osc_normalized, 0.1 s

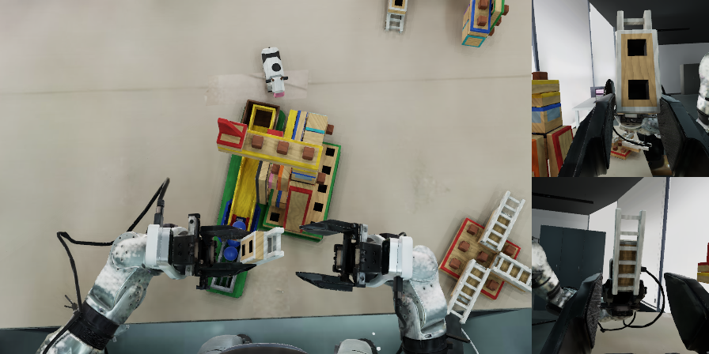R 203 -45 238, 4 85 52, 99 -10 8, 51. L 207 25 231, -7 -88 47, -100 5 -5, 31. Camera 78 5 928, 31 -1 -95, -2 -100 0

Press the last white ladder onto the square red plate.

[-0.002, 0.014, 0.007, 0.005, -0.006, 0.011, -0.26, -0.005, -0.010, 0.006, -0.009, -0.013, -0.010, 1.00]
